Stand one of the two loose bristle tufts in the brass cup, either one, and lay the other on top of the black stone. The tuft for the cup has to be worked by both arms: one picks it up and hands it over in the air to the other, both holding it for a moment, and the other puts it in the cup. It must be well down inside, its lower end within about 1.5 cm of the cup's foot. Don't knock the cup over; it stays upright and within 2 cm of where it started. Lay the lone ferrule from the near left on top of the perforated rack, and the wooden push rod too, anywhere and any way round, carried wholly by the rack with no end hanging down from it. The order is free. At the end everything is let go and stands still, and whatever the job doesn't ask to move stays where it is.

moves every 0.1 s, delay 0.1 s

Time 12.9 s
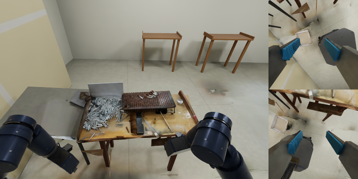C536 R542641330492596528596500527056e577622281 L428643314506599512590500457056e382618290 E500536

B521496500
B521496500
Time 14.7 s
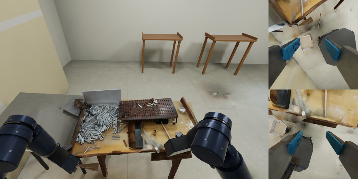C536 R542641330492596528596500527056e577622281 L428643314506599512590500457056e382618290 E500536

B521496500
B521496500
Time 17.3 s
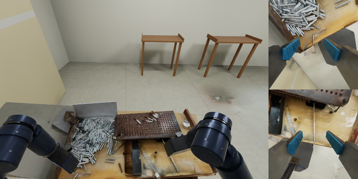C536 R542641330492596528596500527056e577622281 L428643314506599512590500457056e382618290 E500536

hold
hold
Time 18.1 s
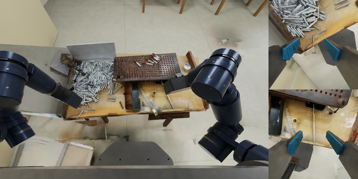C560 R542633328492596528596500527056e577615279 L428635312506599512590500457056e382611288 E500560

hold
R498513506499499500473 L499513497498500502466
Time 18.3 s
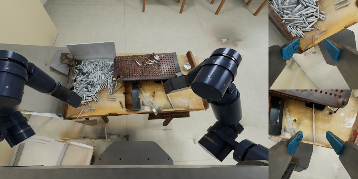C560 R542633328492596528596500527056e577615279 L428635312506599512590500457056e382611288 E500560

R497526512497499499473 L499526493495501503466
R498534513497499499489 L499533492495502503484e479501493
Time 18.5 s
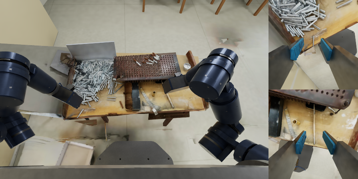C560 R541636330492596527596500527036e578615279 L428638311505599510590500457032e381611287 E500560

R497537513497499499500 L499535493496501503500e477500493
R499534507 L498531496
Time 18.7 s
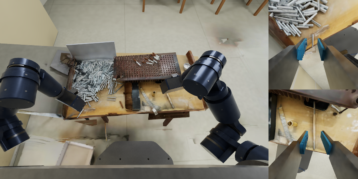C560 R541643333492597525596500528030e580617278 L428645310503600507590500456024e377612286 E500560

R500528502e513508492 L500525499
R501519500e511506494 L500517500
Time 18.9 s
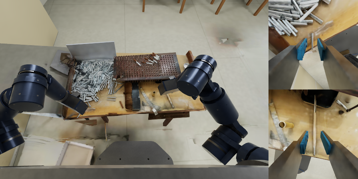C560 R540650334493597523596500528030e582618277 L428651309502600506590501456024e375613284 E500560

R501513500 L499512499
R500506500 L500506500
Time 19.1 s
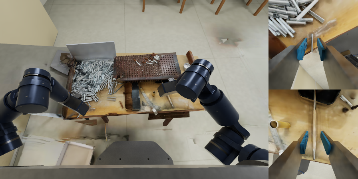C560 R540654334493597523596500528030e584619276 L428655309502600506590501456023e374614282 E500560

L500502500
hold
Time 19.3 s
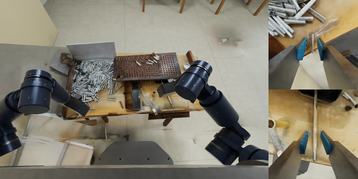C560 R540655334493597523596501528030e584620275 L428656309502600505590501456023e373614282 E500560

hold
L500501500
L500502500
L500503500499500499500
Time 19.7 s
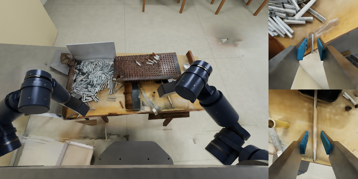C560 R540655334493597523596501528030e584620275 L428656309502600506590501456023e373614282 E500560

L500503500
L500502500e503505495
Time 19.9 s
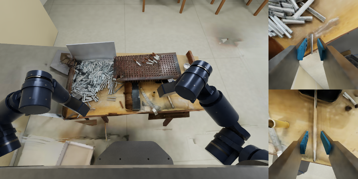C560 R540655334493597523596501528030e584620275 L428657309503600505589500455023e373615281 E500560

L499502501e504506495
L500503500
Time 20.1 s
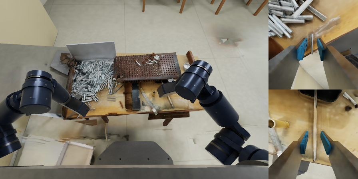C560 R540655334493597523596501528030e584620275 L428657309503600505589500455023e373615280 E500560

L500503500
hold
